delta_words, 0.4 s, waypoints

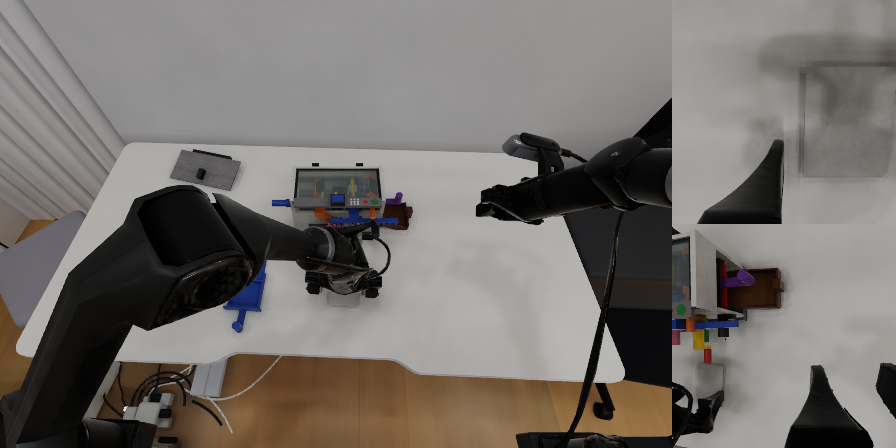R 279 480 338, -25 89 39, 96 27 0, 39. L 13 653 265, -2 99 17, 100 3 -7, 84. Camera 684, 0 84 54, 100 0 0

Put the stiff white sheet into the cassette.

R right 0 tipaway 0 close 1 L right 4 down 18 away 6 tipright 2 close 1
